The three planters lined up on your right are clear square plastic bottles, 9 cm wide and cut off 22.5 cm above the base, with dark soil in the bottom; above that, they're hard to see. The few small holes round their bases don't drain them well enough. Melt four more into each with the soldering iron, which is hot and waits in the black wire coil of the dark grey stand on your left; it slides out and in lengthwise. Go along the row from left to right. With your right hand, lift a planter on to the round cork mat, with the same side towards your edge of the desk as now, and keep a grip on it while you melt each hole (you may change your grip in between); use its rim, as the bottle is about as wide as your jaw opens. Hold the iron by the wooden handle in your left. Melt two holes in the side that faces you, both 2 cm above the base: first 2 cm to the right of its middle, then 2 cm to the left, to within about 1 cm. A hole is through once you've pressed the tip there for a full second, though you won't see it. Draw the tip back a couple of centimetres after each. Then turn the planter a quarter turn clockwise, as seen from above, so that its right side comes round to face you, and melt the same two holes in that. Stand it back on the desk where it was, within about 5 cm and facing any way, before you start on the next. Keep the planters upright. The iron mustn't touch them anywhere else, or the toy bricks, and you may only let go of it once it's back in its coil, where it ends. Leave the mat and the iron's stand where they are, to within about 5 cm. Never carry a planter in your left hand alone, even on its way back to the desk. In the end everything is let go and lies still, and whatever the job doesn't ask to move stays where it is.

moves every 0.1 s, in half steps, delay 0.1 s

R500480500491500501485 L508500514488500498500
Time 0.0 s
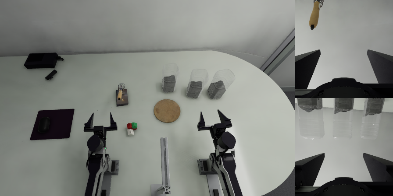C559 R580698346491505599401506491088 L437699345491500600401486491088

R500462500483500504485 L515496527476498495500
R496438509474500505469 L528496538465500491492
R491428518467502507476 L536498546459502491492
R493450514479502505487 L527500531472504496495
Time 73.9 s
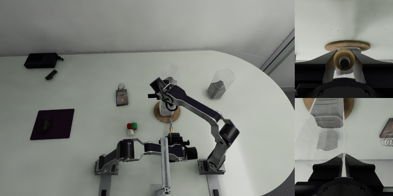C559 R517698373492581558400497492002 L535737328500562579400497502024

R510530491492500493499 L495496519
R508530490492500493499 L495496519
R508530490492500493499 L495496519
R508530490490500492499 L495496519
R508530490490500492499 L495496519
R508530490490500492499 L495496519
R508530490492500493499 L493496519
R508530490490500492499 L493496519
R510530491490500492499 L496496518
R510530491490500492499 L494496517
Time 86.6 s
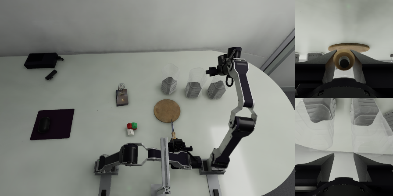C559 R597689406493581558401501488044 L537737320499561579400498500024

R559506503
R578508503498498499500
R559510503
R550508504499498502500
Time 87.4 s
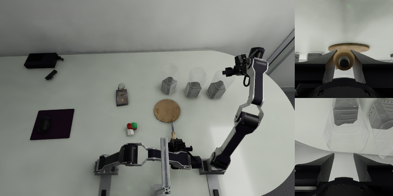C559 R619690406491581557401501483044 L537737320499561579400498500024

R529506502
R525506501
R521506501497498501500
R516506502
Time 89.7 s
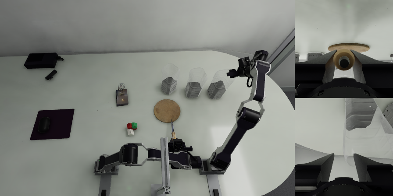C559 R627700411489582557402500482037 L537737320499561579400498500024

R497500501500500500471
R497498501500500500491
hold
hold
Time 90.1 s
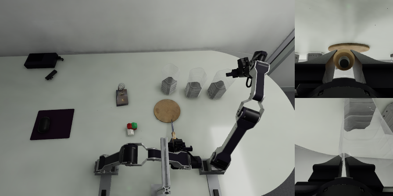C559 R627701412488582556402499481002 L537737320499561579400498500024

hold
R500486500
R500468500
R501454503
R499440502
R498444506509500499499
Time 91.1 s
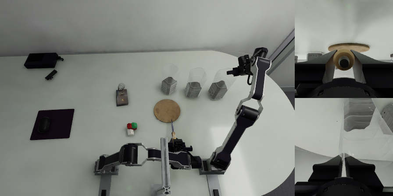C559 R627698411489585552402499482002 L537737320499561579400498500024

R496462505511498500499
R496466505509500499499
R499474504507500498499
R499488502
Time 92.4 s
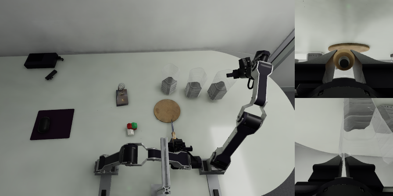C559 R622692402490582557401500483002 L537737320499561579400498500024

R453504442498502499499
R450502439
R446502444498502499499
R442502449
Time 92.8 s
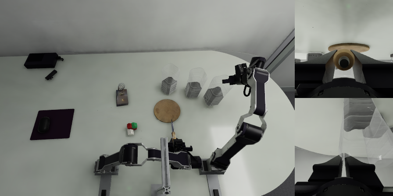C559 R612692390491582556401499486002 L537737320499561579400498500024

R440502454500502500499
R436504461
R433504468499502497499
R431502472
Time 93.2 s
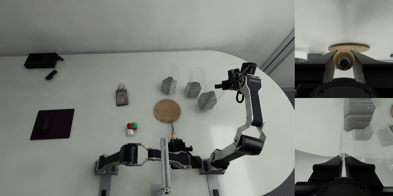C559 R601691383492582557401499487002 L537737320499561579400498500024

R429500480499502497499
R430500487
R429500490
R427500494
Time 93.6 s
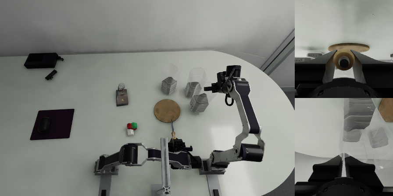C559 R587691379494583556401500489002 L537737320499561579400498500024

R428500499501502498499
R429500501
R427498500
R429498501
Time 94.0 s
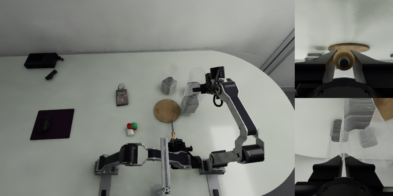C559 R573691377494583556400499490002 L537737320499561579400498500024

R428500503
R428502503499502497499
R426502502
R426500502
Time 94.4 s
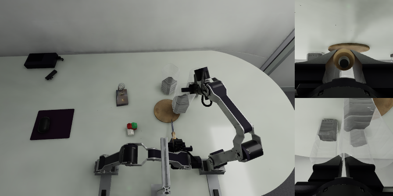C559 R558690377493582556400498491002 L537737320499561579400498500024

R426502502
R428504503501502496499
R441506504
R466522504
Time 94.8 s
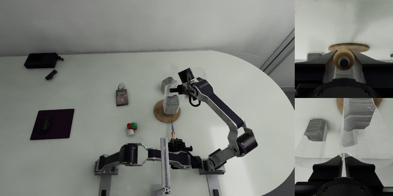C559 R543690376493583556400498491002 L537737320499561579400498500024

R490538505
R502534507502504494499
R505534504500504494499
R503530503
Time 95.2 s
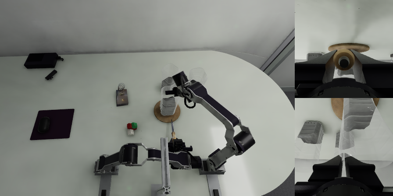C559 R540695376494583556400499491002 L537737320499561579400498500024

R500528504
R501520503
R502516501501502498499
R501520498497502497499
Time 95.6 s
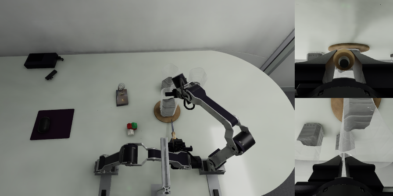C559 R540699376494582556400499491002 L537737320499561579400498500024

R500524496
R500530494495500496499
R500534494493500495499
R500532494493500495499
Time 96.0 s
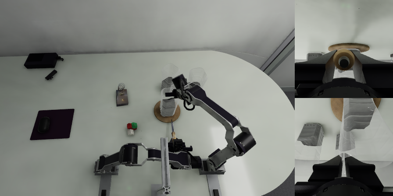C559 R540699375494582557400498492002 L537737320499561579400498500024

R500532494493500495499
R500530494493500495499
R500530494491500495499
R500530496491500495499
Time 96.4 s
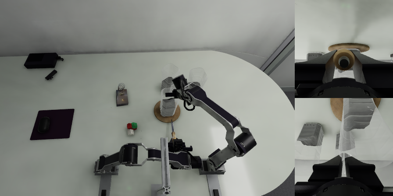C559 R540699375494581558400498492002 L537737320499561579400498500024

R500530494491500495499
R500528494493500495499
R500528494493500495499
R502528494491500495499
R502528494491500495499
R502528494491500495499
R502526494493500495499 L498498512
R503526493493500495499 L495498524
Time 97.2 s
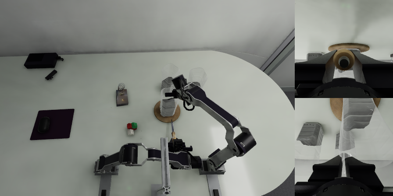C559 R540699375494581558400498492002 L537737320499561579400498500024

R504528491491500495499 L493498529
R504528489491500495499 L491496529
R502528488491500495499 L493494523
R502526490493500495499 L496496516
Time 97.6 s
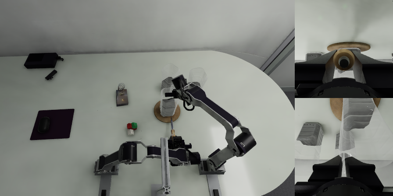C559 R540699375494581558400498492002 L536737324499561579400497501024

R504526491493500495499 L497496514
R504526491491500495499 L497496514
R504526491491500495499 L497496514
R504526491491500495499 L499498515
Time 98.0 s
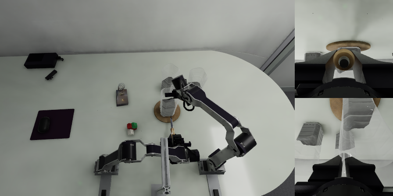C559 R540699375494581559400498492002 L536737327499561579400497500024

R504526491491500495499 L498498510
R504526491491500495499 L498498512
R504526491491500495499 L498498512
R504526491491500495499 L497498514
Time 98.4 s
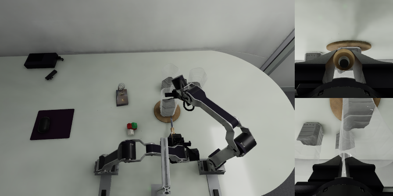C559 R540699375494581559400498493002 L536737327499562579400497501024

R504526491491500495499 L497496514
R504526491491498495499 L497496514
R502526490491498495499 L495496513
R502526490491498495499 L495496513
R502526490491498495499 L498496512
R502526490491498495499 L498496512
R502526490491498495499 L496498511
R502526490491498495499 L495498513
R504526491491498495499 L496498511
R502526490491498495499 L496498511
R502526490491498495499 L496498511
R502526490491498495499 L496498511
R502526490491498495499 L498498512
R502526490491498495499 L498498512
R502526490491498495499 L498498493
R502526490491498495499 L499498474
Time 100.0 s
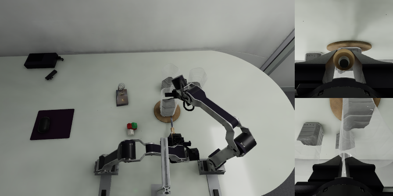C559 R540699375494581559400498493002 L536737327499562579400498501024

R502526490491498495499 L492498459
R502526490491498495499 L489500445
R502526490491498495499 L469502463
R502526490491498495499 L457502484
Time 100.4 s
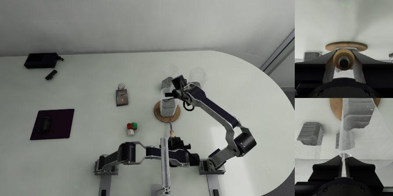C559 R540699375494581559400498493002 L534737322498561579400498499024

R502526490491498495499 L456498498
R504526491491498495499 L474494512
R502526490491498495499 L487496518
R502526490491498495499 L492496522
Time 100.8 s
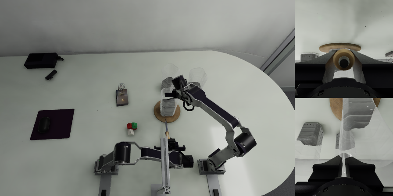C559 R540699375494581559400498493002 L528737322498561579400497500024

R502526490491498495499 L494498517
R502526490491498495499 L497498514
R504526491491498495499 L498498512
R504526491491498495499 L498498512
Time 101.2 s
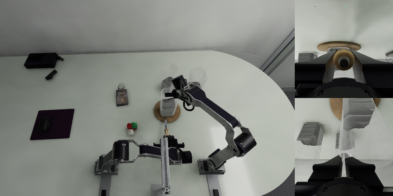C559 R540699375494581559400498493002 L527737325498561579400497500024

R502526490491498495499 L498498510
R502526490491498495499 L500498506
R502526490491498495499 L500500504
R504526491491498495499 L500498506
